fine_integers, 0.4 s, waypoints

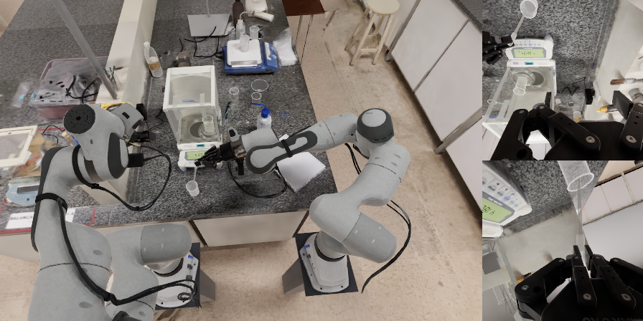R 364 181 184, -9 94 -34, -92 5 39, 11. L 344 354 393, 45 2 -89, 0 100 2, 87. Camera -197 24 1119, 51 -2 -86, -8 -100 -2
36401,18097,18438,-12698,17774,13298,1125,34362,35375,39286,107,26716,240,8745

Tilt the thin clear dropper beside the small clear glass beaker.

35470,19127,13957,-12646,17713,13307,1,34363,35376,39288,106,26716,240,8748
